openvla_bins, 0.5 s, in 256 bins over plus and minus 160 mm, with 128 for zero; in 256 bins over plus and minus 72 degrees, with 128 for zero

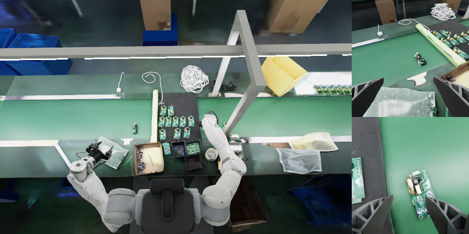R 227 70 1411, 6 10 99, 99 13 -7, 50. L -447 184 1174, 26 -42 87, 93 34 -12, 80. Camera 1336, -1 -45 -89

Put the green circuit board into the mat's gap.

131 119 136 125 131 133 142 128 128 128 128 128 128 255
